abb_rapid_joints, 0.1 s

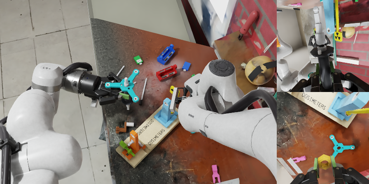R joints 6 -10 -12 -149 -2 139 -71, 427 -273 166, 0 1 -100, 93 -37 0, 30. L joints 3 56 -7 -73 -67 71 -48, 581 -46 219, -50 -87 0, 87 -50 -1, 23. Camera 2 62 1208, 50 -13 -86, -25 -97 0
T_ROB_R: MoveAbsJ [6.2,-10.1,-12.4,-148.7,-2.4,138.5,-70.9], vmax, fine, tool0;
T_ROB_R: g_MoveTo 30.2;
T_ROB_L: MoveAbsJ [3.3,55.9,-6.7,-72.9,-66.5,70.5,-47.6], vmax, fine, tool0;
T_ROB_L: g_MoveTo 23.1;

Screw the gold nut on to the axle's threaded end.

T_ROB_R: MoveAbsJ [8.3,-10.5,-11.6,-145.5,-2.1,135.0,-77.2], vmax, fine, tool0;
T_ROB_R: g_MoveTo 0.0;
T_ROB_L: g_MoveTo 0.2;
